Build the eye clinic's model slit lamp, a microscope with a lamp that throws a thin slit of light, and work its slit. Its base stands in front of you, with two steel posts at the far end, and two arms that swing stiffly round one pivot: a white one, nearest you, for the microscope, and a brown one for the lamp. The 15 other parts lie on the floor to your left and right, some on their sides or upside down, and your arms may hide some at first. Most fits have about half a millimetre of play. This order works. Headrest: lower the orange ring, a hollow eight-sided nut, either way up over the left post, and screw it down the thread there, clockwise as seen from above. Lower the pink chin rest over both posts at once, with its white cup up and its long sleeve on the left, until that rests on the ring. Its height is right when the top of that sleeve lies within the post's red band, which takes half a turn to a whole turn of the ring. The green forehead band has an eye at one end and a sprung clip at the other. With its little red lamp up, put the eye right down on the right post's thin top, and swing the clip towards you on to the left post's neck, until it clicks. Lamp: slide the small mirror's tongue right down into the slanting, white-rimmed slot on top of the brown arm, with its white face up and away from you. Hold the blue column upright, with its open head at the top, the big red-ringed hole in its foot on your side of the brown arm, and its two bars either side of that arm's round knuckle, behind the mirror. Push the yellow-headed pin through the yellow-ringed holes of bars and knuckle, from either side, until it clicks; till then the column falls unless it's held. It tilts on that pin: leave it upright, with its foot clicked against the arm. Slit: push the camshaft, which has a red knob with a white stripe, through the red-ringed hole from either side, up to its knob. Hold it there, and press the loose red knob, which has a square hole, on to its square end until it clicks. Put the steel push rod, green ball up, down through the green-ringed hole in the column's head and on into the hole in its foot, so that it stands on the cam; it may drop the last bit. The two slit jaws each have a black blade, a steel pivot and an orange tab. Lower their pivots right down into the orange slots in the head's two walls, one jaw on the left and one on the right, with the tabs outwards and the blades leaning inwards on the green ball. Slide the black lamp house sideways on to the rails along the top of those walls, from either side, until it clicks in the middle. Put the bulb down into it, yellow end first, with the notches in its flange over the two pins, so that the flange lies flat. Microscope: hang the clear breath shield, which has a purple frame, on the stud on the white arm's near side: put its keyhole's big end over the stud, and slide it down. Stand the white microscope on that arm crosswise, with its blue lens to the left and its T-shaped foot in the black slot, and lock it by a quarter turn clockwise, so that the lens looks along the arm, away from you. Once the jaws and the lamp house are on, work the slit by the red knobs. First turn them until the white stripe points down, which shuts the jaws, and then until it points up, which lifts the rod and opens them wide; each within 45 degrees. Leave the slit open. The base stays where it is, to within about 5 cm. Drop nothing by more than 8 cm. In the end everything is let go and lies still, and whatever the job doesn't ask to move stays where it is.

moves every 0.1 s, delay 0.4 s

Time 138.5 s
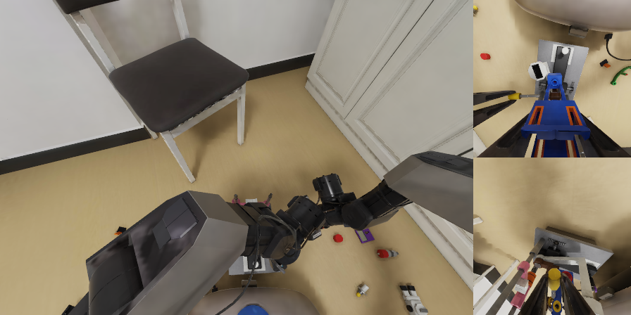C559 R536653283447584508526526407014 L514637273494595530403501476044

L499501503499500500490
L499501502
R499500499500501501490 L499502502499500500490
R497500498 L499502502
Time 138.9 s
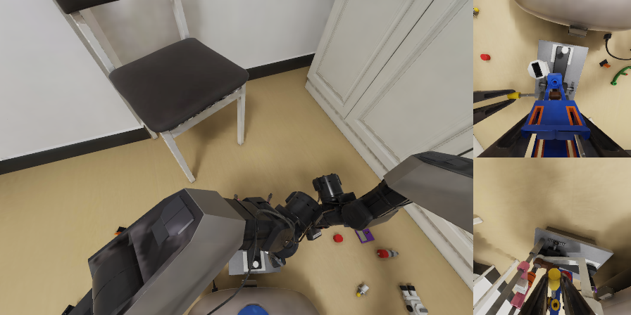C559 R536653283447584508526526407014 L514637275494596527403501477044

R496500498500501500490 L499502503499500500490
R495500498 L499501502
R497500499
hold
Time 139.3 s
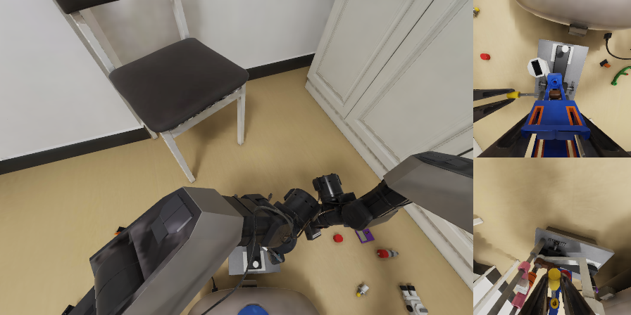C559 R536653283446584509525527407014 L514637276494596526403501476044

hold
hold
R499500499500502501490
R498500498
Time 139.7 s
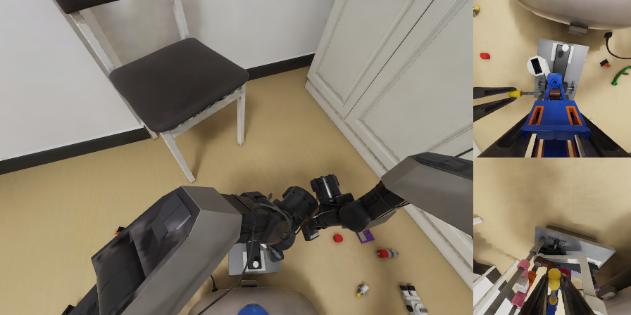C559 R535653283447584509525526407014 L514638276494597526403501476044

R496500498
R495500499
R494500500
R495500500
R495499500
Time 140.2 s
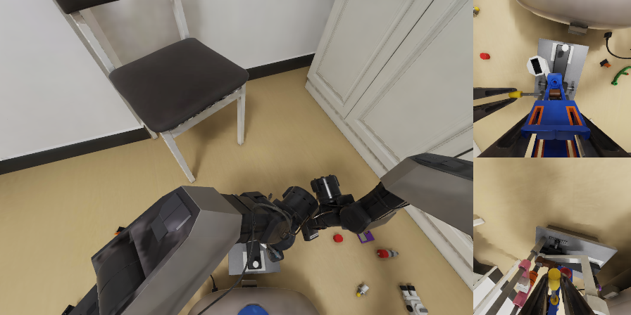C559 R534653283446584510523527406014 L514638276494597526403501476044

R495499499
R495499500
R495499500
R497500500
